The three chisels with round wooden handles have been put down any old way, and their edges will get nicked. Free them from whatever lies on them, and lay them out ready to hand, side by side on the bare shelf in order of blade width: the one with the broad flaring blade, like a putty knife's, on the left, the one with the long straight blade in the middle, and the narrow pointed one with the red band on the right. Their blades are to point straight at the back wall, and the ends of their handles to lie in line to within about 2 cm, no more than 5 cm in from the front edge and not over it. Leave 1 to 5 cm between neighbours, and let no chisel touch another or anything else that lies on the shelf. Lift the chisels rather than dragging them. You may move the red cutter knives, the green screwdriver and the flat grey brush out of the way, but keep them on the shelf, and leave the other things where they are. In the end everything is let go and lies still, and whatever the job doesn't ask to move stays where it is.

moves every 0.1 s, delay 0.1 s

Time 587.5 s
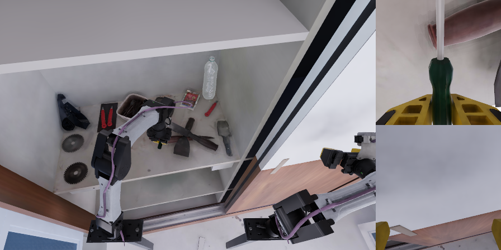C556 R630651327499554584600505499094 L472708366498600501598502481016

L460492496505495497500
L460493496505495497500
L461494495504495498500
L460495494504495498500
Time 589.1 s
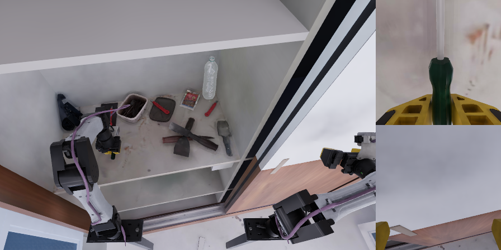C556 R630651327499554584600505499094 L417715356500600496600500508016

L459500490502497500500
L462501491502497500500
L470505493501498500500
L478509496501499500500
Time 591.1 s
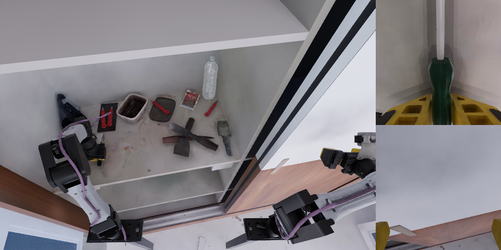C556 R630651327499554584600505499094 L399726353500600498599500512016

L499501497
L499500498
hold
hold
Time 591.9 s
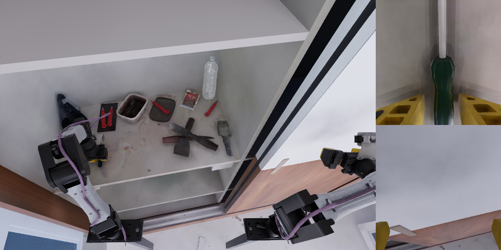C556 R630651327499554584600505499094 L399726353501600498599499513031

hold
hold
L499479499
L500457499
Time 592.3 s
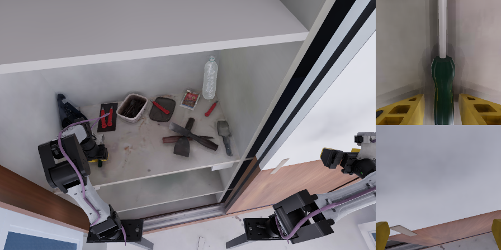C556 R630651327499554584600505499094 L399726353501600498599499513031

L506447502500498500500
L512442507502497500500
L527454506502494499500
L541467503500492497500
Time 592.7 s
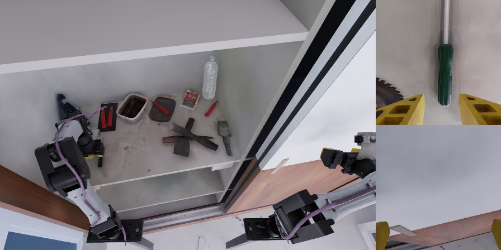C556 R630651327499554584600505499094 L399715354500600499599500516031

L535479502500494496500
L537483504501492496508
L540484506503490496508
L545485507503489496505
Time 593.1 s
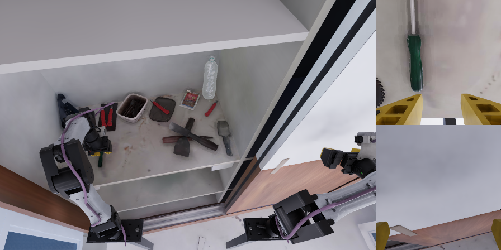C556 R630651327499554584600505499094 L409711354502600497598499522037

L552485508504489495505
L552487507503488494505
L549488507503487495500
L549487508504487495505
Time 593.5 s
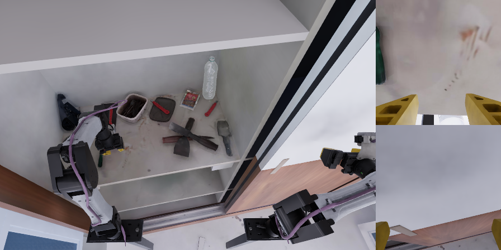C556 R630651327499554584600505499094 L423709356504600499595496530043

L550487508504486495500
L549486509505486495500
L549487510505486495500
L549486510505486495500
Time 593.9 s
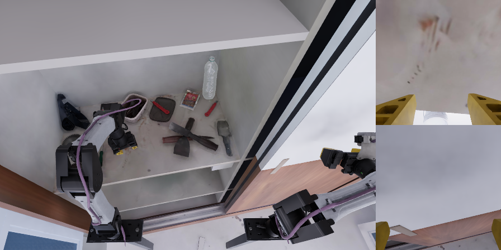C556 R630651327499554584600505499094 L437709357506600500591494540048

L548486511506486495500
L549485513506486495508
L550484515507486495508
L549484516507487495500
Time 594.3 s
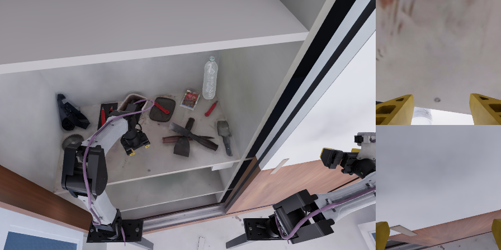C556 R630651327499554584600505499094 L451708357508600503586492550053

L550486516506487495500
L550489516505486495500
L550492515504486495500
L550495514504487496505
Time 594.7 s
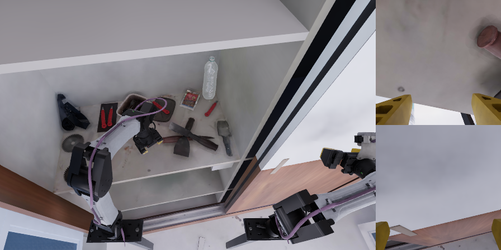C556 R630651327499554584600505499094 L466706359511599508580487558055

L549495514504487496505
L548494515505487497500
L548494515505486497500
L549495515505486497500
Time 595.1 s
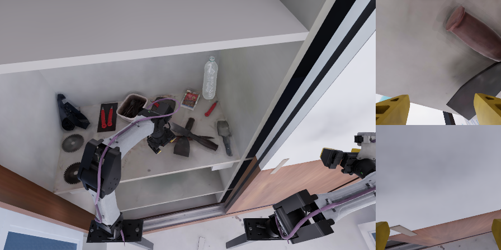C556 R630651327499554584600505499094 L480706361512599511573483566059

L548496514505487497500
L548497513505487498500
L549498512505487498500
L548498512505487498500
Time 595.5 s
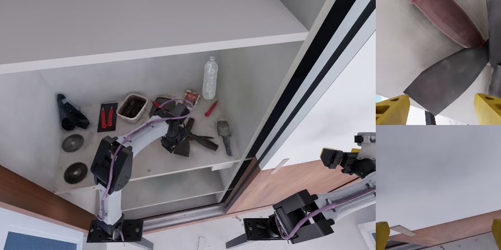C556 R630651327499554584600505499094 L494706364512598516565480573059

L548499512505487498500
L547499511505487498500
L544499510504488498500
L531499506503491499500
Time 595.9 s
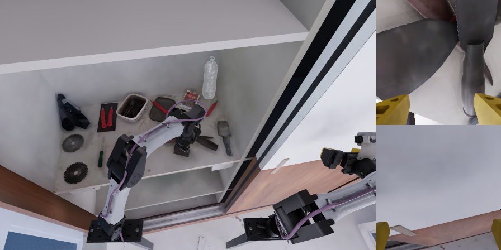C556 R630651327499554584600505499094 L509707367513597522556475579059

L525499504502492500500
L522499502501493501500
L522500503501494501500
L522501500501495501500
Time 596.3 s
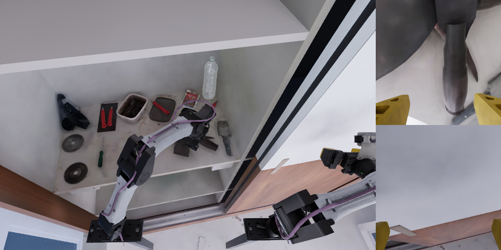C556 R630651327499554584600505499094 L517707369512596525549472582059

L517501498501496501500
L514501498501497502500
L513500499501497502500
L514500499
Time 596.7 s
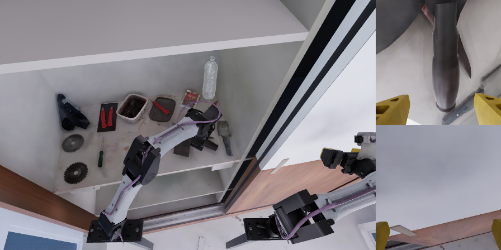C556 R630651327499554584600505499094 L521708370511596527546471584060

L514501498
L512501497500499501500
L509500497
L507500496
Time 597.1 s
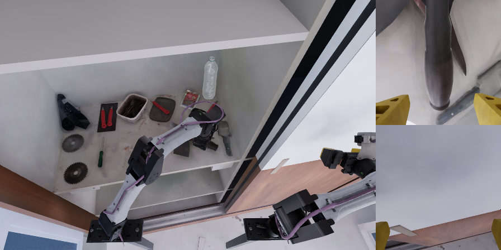C556 R630651327499554584600505499094 L524708370511595528544470585060

L506500497
L506500497
L506500497
L506500497
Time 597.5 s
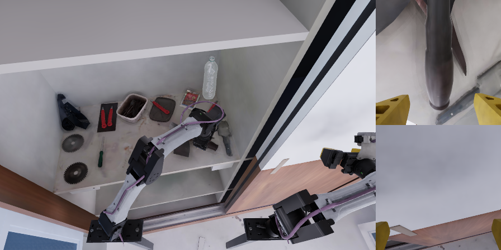C556 R630651327499554584600505499094 L524708370511595528543470585060

L505501496
L503501497
hold
hold
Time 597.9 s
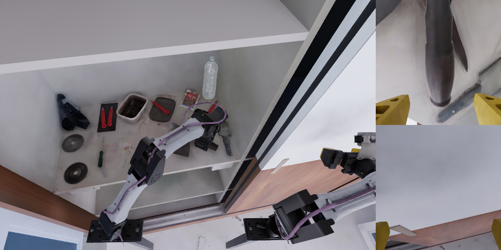C556 R630651327499554584600505499094 L526708369510596528544471585060

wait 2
L501511504
L502520506
L502527507
L502523505
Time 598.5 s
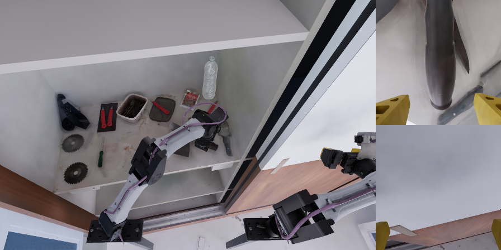C556 R630651327499554584600505499094 L526710370510596527544471585060

L502521504
L502517505
L502517505
L501517505
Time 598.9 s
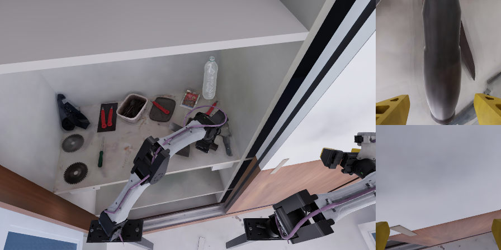C556 R630651327499554584600505499094 L527715371510596527544471585060

L500517504
L499516504
L498515504
L498515504
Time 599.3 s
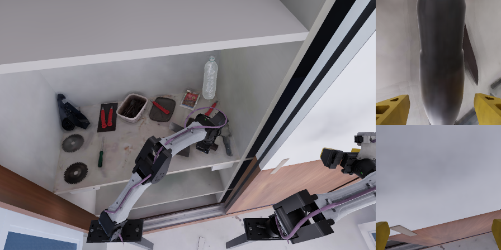C556 R630651327499554584600505499094 L528719371510596528544471585060

L498513504
L497510503
L497508502
L497506503
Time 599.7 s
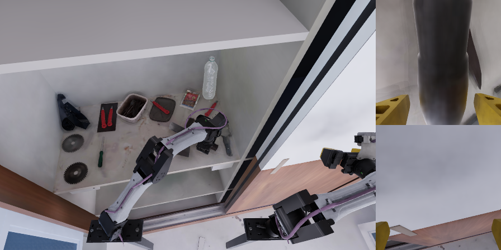C556 R630651327499554584600505499094 L529721372510596528544471585060

L496506502
L496506502
L496505502
L499502501
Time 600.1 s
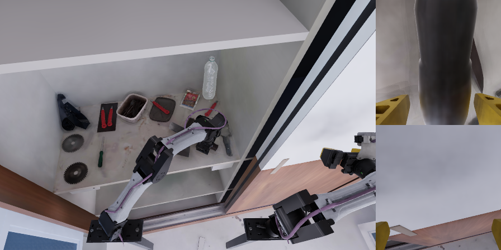C556 R630651327499554584600505499094 L528722372509596527544471585060

hold
hold
hold
hold
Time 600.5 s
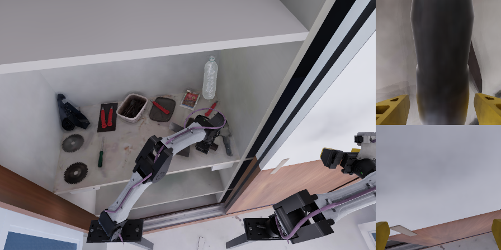C556 R630651327499554584600505499094 L528722373510596528544471585060

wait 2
L500500499499500500460
L501500499499500500460
L501500499500500500460
L500500499500500500462
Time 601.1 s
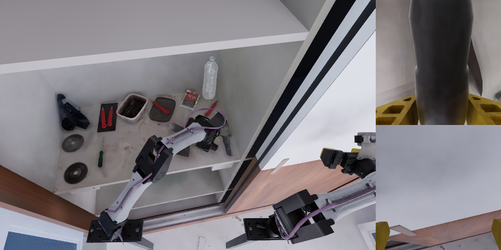C556 R630651327499554584600505499094 L528722373510596528545471585040

L500500499499500500462
L499500499499500500462
L499482495
L499464493499500498490
L496445488499500497490
L495426487501500495490
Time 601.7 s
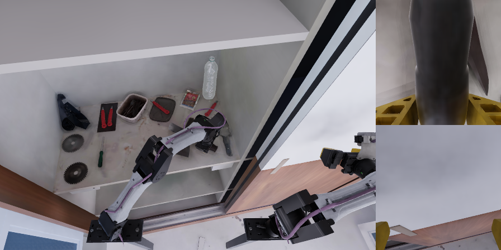C556 R630651327499554584600505499094 L526722370508597524546475586040

L498429493504499493490
L495426495506501491490
L491431496506502491490
L479443493504506492490
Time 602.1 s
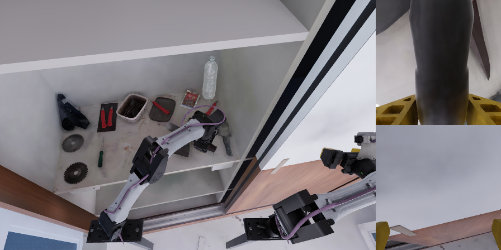C556 R630651327499554584600505499094 L524713366509598519546479586040

L468456490502510493490
L458467492501513494490
L458472496502515493490
L464472499504517492490
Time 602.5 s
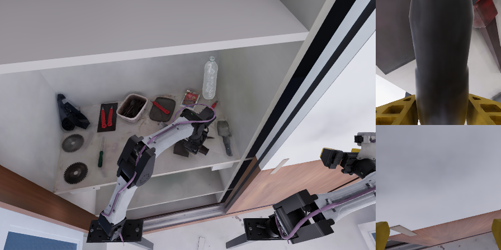C556 R630651327499554584600505499094 L512709361510599511553485584040

L468473498504519491490
L469474496504520491490
L467475496504520492490
L465477495504520493490
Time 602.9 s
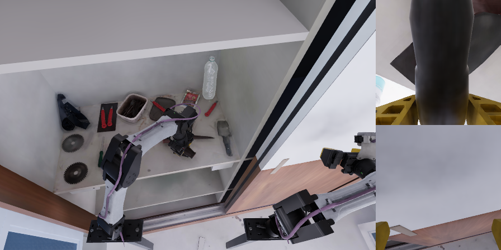C556 R630651327499554584600505499094 L498709357514599502564489576040

L464478495504520493490
L464480493503520494490
L463481493503520495490
L462482490503520496490
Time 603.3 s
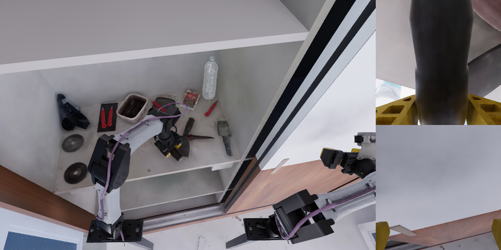C556 R630651327499554584600505499094 L485710356517598496575490565040

L461483488502520496490
L459484487501521497490
L459485487501521498490
L459486486501521498490
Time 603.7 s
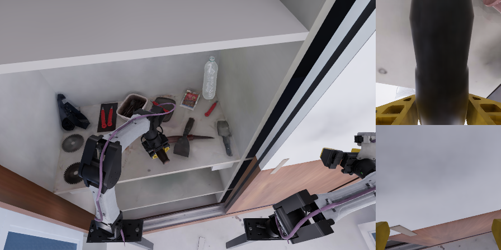C556 R630651327499554584600505499094 L472711353517598488585491553040

L458486484500521499490
L457486484500521500490
L456487485500521501490
L456493486501520501490
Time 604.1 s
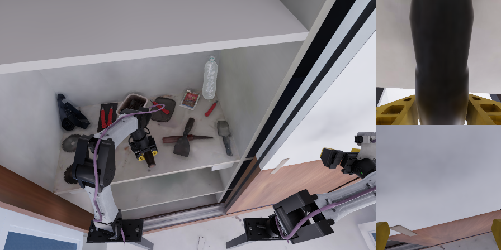C556 R630651327499554584600505499094 L458712350515597481592493538040

L457497488501520502490
L467496490501516502490
L476500497502512501490
L483505502502508501490
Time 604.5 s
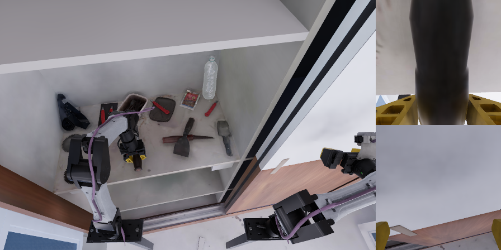C556 R630651327499554584600505499094 L446715347511597477597495524040

L485510503502506501490
L486513505502504501490
L488511505502503501490
L492504505502502501490
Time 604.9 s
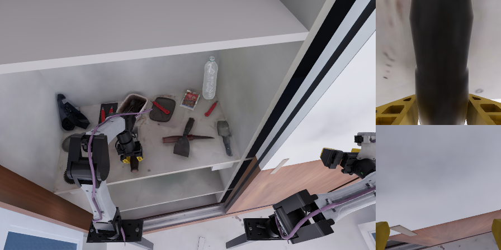C556 R630651327499554584600505499094 L442719348510596475598495518040

L495502504503501500490
L497502503
L497504502
L497503501
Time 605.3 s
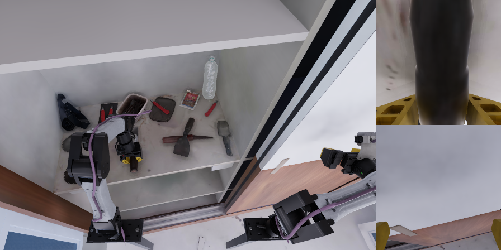C556 R630651327499554584600505499094 L441722348509597476598495517040

L498503501
L498503501
L498503501
L498501500
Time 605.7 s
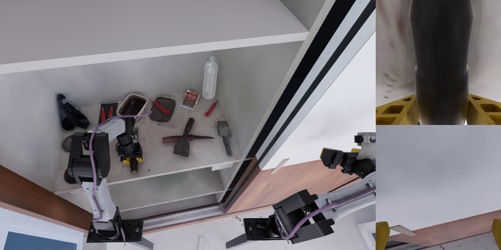C556 R630651327499554584600505499094 L441724349510597477598494517040

L498500498
L498500498
L498500498
L498500498
L498500498
L498500498
L498500498
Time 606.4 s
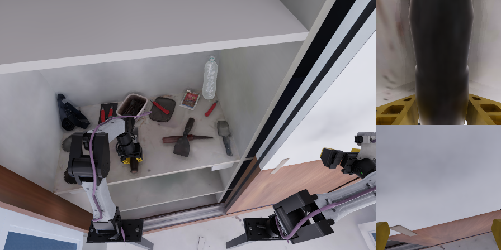C556 R630651327499554584600505499094 L441724349510597478598494517040

L498500498
L499500498
hold
hold
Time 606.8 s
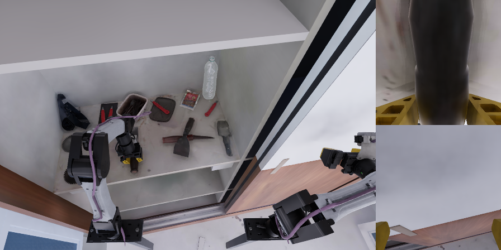C556 R630651327499554584600505499094 L441724349511597478598493517040

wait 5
L499499499499500501517
L499500499499500501517
L499499499499500501516
L501498502
L502498505
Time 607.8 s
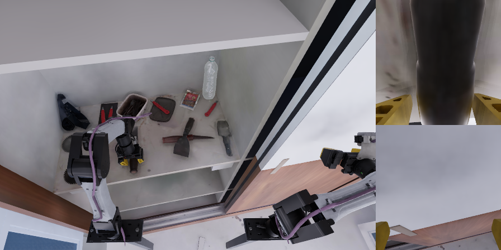C556 R630651327499554584600505499094 L440725348509597477598495517055

L502498505
L502498505
L502477507
L501456509
L503448509502501500500
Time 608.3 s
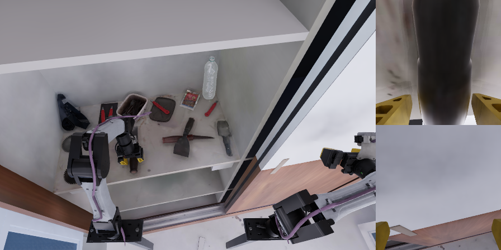C556 R630651327499554584600505499094 L440722349509597477598495517055

L505449505
L510460501501502501500
L515470502502503501500
L526480509506506502500
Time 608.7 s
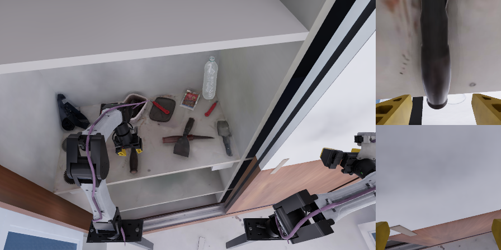C556 R630651327499554584600505499094 L441709353509597479598495517055

L534486517509508502500
L531489519509507502500
L531493524511507502500
L532498527511506503500
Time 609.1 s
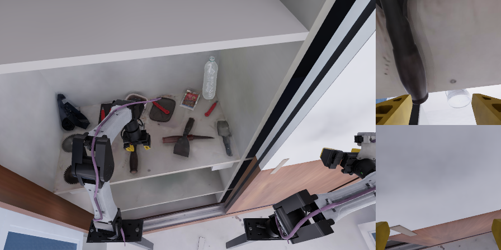C556 R630651327499554584600505499094 L451705356506599484600495508055

L533502529511507503500
L538503532513508503500
L538502534514507502500
L536501534514507502500
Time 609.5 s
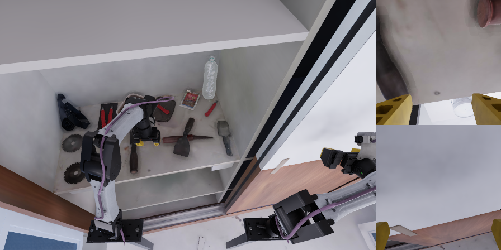C556 R630651327499554584600505499094 L462705363502600492600498499055

L537501535515507502500
L538502535515507501500
L538502534515507501500
L539503535515508501500
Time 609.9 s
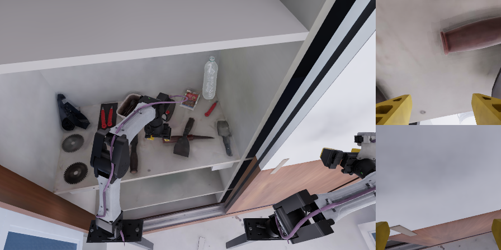C556 R630651327499554584600505499094 L473706370500600502600500491055

L540503536515508500500
L540503536515507500500
L541503536515508499500
L540503535516508499500
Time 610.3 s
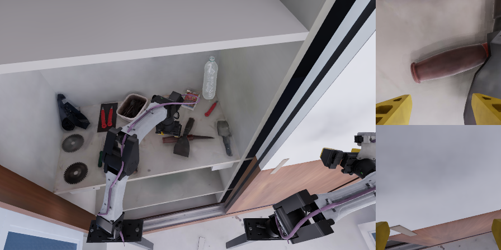C556 R630651327499554584600505499094 L484707377500599512599502483055

L539502534515508499500
L529501527513506499500
L527500525512506499500
L523500522511505499500
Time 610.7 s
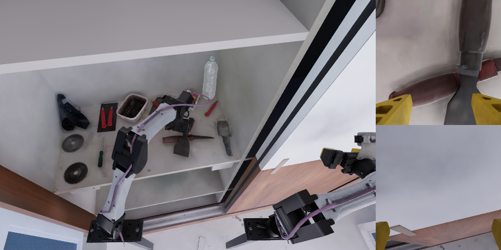C556 R630651327499554584600505499094 L493709384502598521597503478055

L524500523510505499500
L523500521510505499500
L521500519509505499500
L519499516508505499500
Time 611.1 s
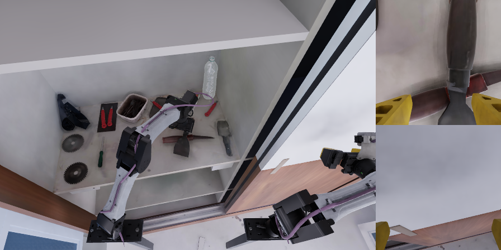C556 R630651327499554584600505499094 L498710388503597526597504475055

L518499516508505499500
L518499516508504499500
L518499515508504499500
L517499514508504498500
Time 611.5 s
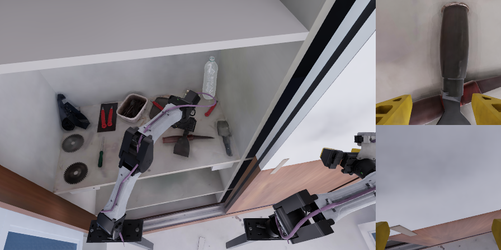C556 R630651327499554584600505499094 L500710390503596528596505473055

L515499512507504498500
L512498511506503499500
L511499510506503499500
L511499509505502499500
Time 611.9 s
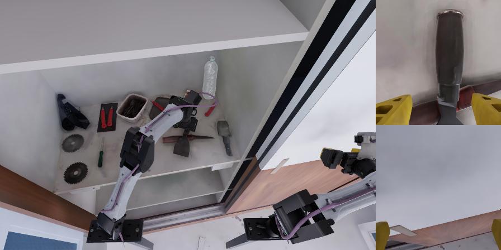C556 R630651327499554584600505499094 L502710391504595530596505472055

L510499508505502499500
L509499507504502499500
L507499506504502499500
L503498505
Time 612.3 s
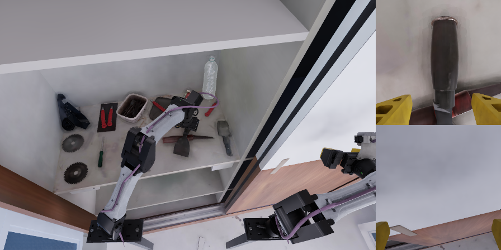C556 R630651327499554584600505499094 L504710392505594532595505471055

L501498503
hold
hold
L498501498
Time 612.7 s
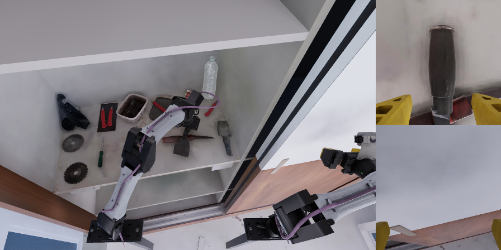C556 R630651327499554584600505499094 L505710393506593535595505470055

L498501498
L498501498
L498500498
hold
hold
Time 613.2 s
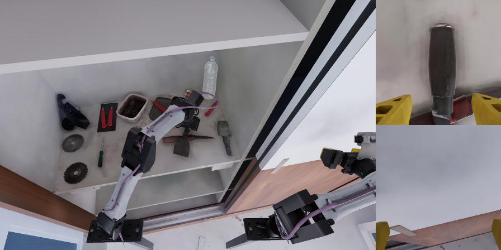C556 R630651327499554584600505499094 L505710393506594535595505470055

hold
L500498500
L500498500
L500497500
L502507505
L505515510
L507521513
L507520512
L505522510
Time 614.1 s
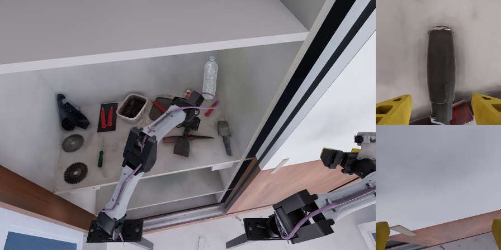C556 R630651327499554584600505499094 L506713394506594534595505470055

L504518509
L505516510
L505516510
L504516510
